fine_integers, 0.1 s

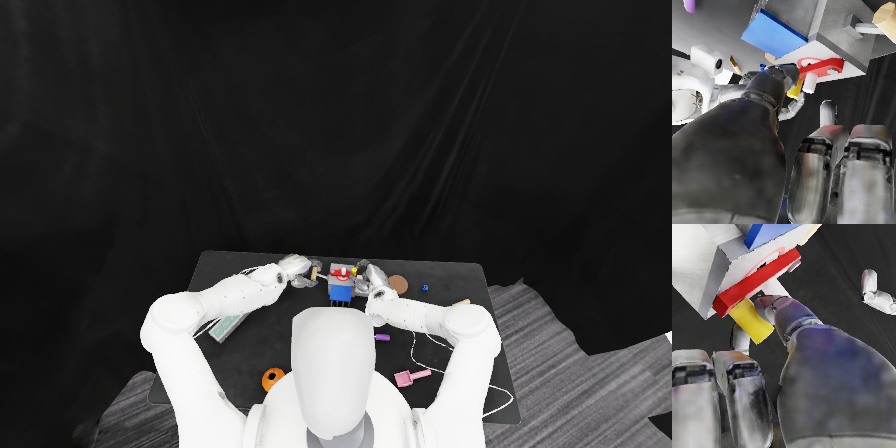R 589 -68 113, 52 70 -50, -80 59 0, 16, tips -30 -82 198, -31 -106 197, -19 -75 100, -1 -79 94, 18 -86 82. L 545 67 153, 13 -52 -84, 96 -14 24, 35, tips -45 73 198, -45 118 198, -27 76 99, -7 78 93, 13 87 85. Camera -89 -5 1209, 64 0 -77, 1 -100 0
58945,-6811,11335,-9686,19139,5542,1601,-3050,-8170,19778,-3060,-10556,19665,-1917,-7548,9967,-50,-7870,9355,1765,-8585,8161,54546,6744,15304,20290,16382,-3212,3461,-4510,7350,19834,-4492,11816,19814,-2704,7563,9944,-730,7822,9310,1296,8723,8516

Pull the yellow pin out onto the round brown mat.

58950,-6818,11321,-9712,19121,5551,405,-3049,-8160,19783,-3046,-10518,19649,-1917,-7548,9967,-50,-7871,9355,1765,-8585,8161,54535,6746,15279,20297,16379,-3210,3341,-4511,7349,19834,-4493,11818,19815,-2703,7563,9944,-730,7822,9310,1296,8723,8516
